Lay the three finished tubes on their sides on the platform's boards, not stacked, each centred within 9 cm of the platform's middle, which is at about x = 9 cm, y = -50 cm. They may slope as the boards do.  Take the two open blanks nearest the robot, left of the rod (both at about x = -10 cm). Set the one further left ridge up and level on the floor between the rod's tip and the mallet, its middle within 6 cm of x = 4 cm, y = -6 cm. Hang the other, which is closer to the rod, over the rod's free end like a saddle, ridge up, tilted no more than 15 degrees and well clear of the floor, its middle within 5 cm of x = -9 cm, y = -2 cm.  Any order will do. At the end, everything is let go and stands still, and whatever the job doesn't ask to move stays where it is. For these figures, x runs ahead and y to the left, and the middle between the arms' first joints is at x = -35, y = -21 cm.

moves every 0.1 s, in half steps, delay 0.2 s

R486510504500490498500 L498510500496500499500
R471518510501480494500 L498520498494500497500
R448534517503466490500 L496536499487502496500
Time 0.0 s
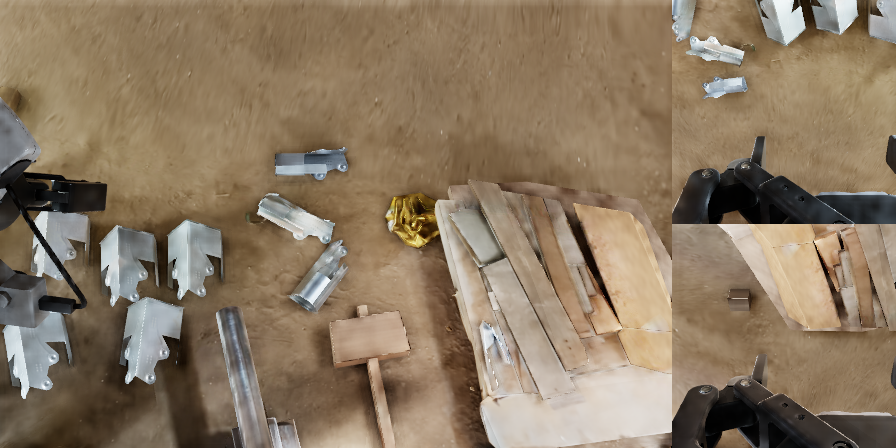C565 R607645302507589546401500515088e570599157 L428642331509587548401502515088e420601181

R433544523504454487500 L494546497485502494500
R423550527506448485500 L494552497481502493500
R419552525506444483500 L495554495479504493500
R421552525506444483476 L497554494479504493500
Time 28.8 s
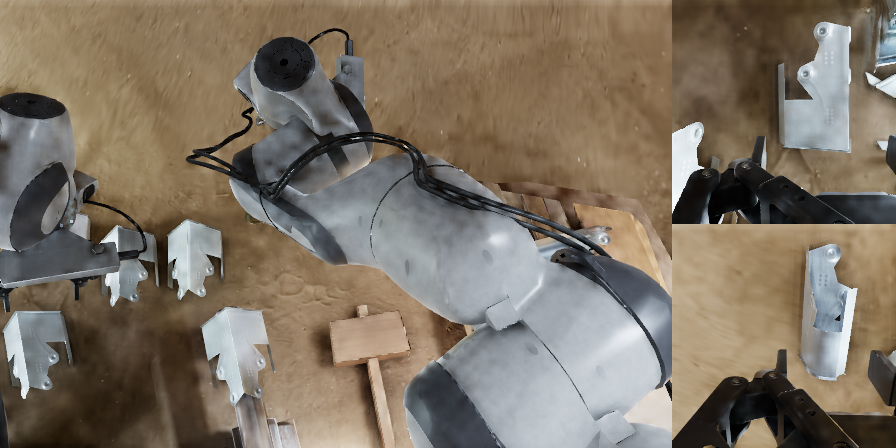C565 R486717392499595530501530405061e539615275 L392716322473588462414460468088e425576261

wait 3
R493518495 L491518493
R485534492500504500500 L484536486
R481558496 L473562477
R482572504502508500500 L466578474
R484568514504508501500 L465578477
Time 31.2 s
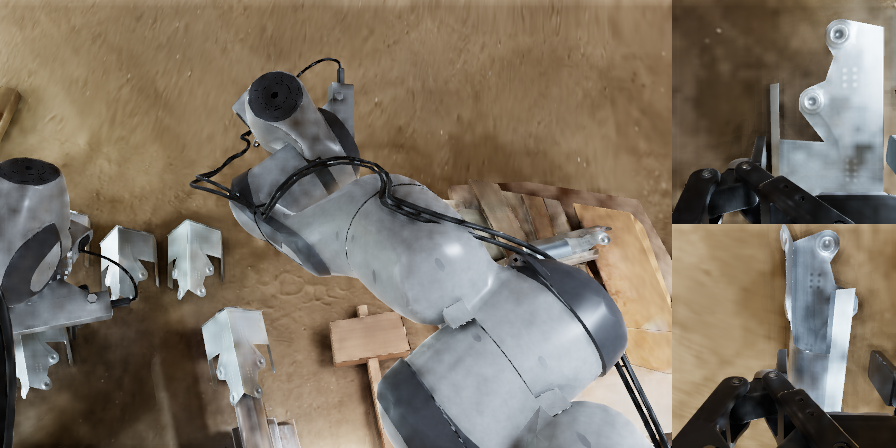C565 R484736394502595530500530405061e535629279 L385736312474588461414461468088e420580274

R491512511503502506500 L490516503
R493498509503504506500 L492514503
R497494506 L494510503
R498494502 L497506505
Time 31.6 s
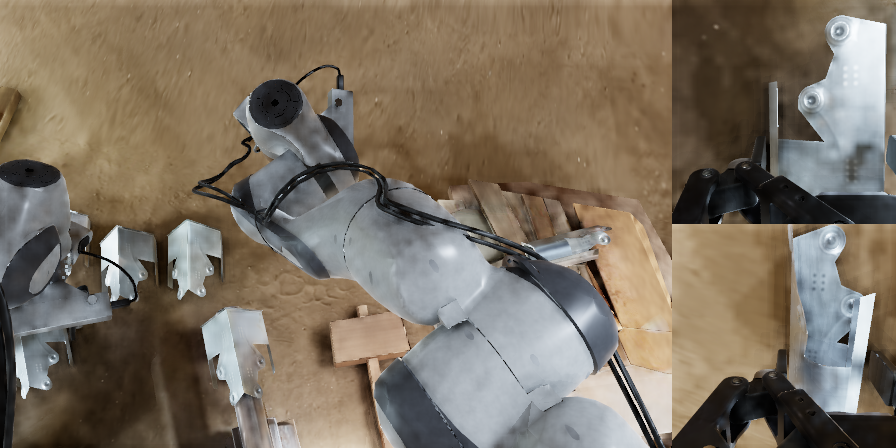C565 R483739394502595530499530405061e535631280 L384738312473588462414460468088e419581274

R496494503 L499500508
R498494500 L499498508
R500494500 L499498506
R500496500
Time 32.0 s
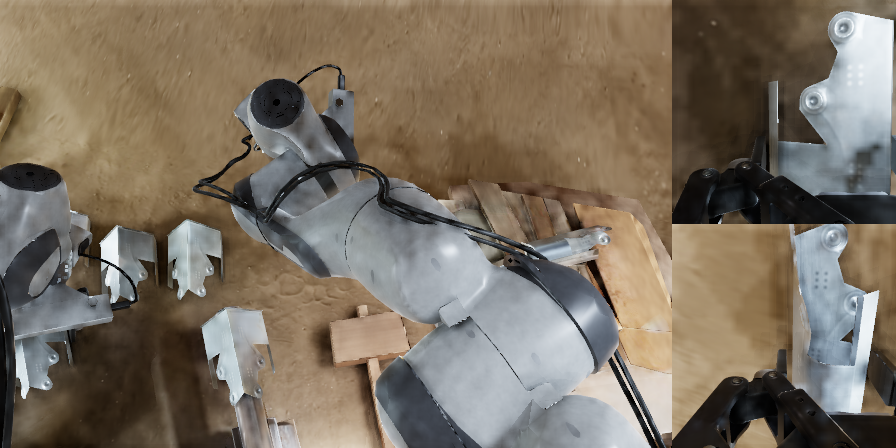C565 R483739395501595531498531405061e535631280 L384739312473588462414460468088e419581276

R502496500
R502496500 L499498496
R502496500 L499498496
R502496498
R502496498
R502496498
R502496498
R502496498
R502496498
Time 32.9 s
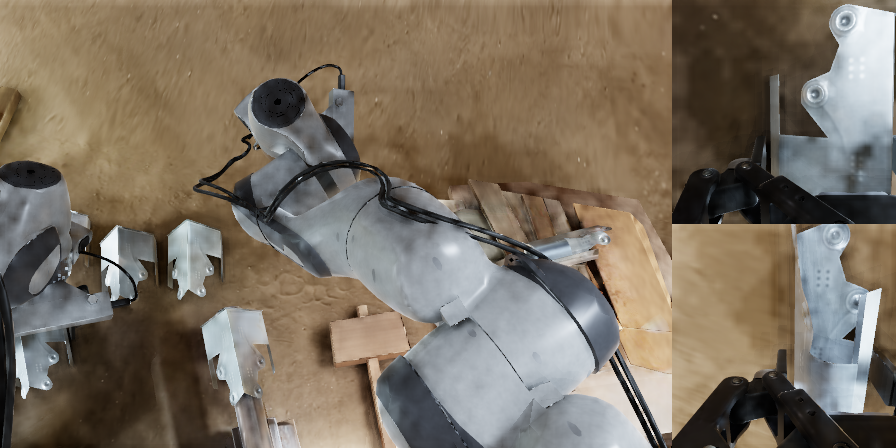C565 R483739395500595531498531405061e535631281 L384738313473588462414460468088e419582276

R502496498500500500460 L500498498500500500460
R502498498500500500460 L500498498500500500460
R502498498498500500460 L502498498500500500460
R501500496498500500460 L504500497500500500460
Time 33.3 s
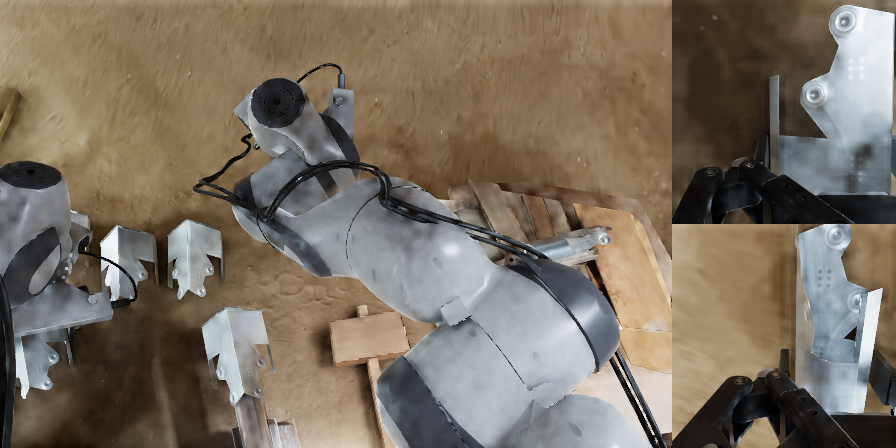C565 R483739395500595531498531405049e535631281 L384738312473588462414459468080e419582276

R501500496498500500460 L504500497500500500460
R501500496500500498460 L502500498500500500460
R501500496 L502500500
R501500496 L502500500
